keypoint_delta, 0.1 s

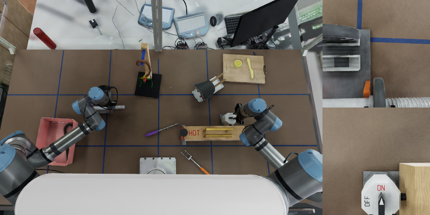R 494 1276 244, -1 100 0, 1 0 -100, 30. L -382 1365 339, 1 100 0, 100 -1 5, 34. Camera 1460, 0 97 23, 100 0 0

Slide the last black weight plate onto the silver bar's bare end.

R500500500500500505500500496 L499495500496500499505499499
